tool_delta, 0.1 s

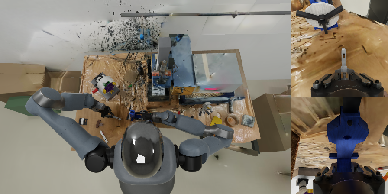R -107 1253 325, -85 49 19, -22 0 -98, 34. L -272 1269 322, 42 90 -14, -32 1 -95, 16. Camera 1283, -1 93 36, 100 1 0

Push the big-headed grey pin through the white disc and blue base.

R500500500500500500484 L500500500499500500484
